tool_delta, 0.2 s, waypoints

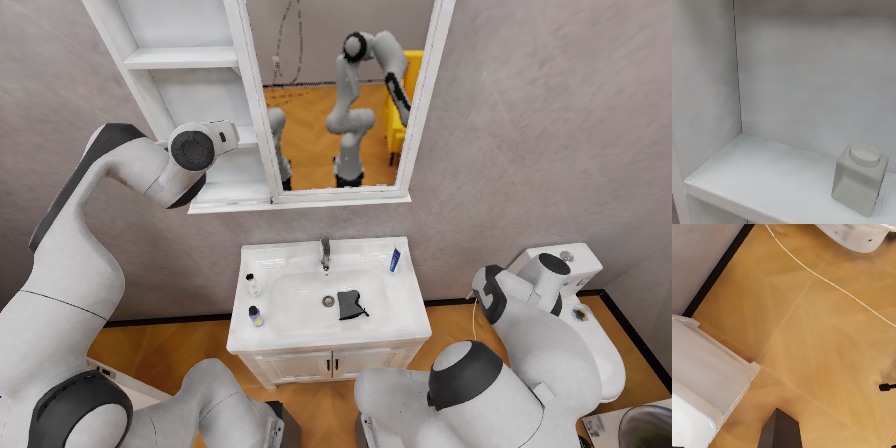R 515 854 372, 0 100 0, 63 0 -78, 78. L -364 412 651, -40 43 81, 90 0 45, 64. Camera 1116, 0 76 66, 100 0 0

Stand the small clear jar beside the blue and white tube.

R500500500500500500499 L506490504500499500499
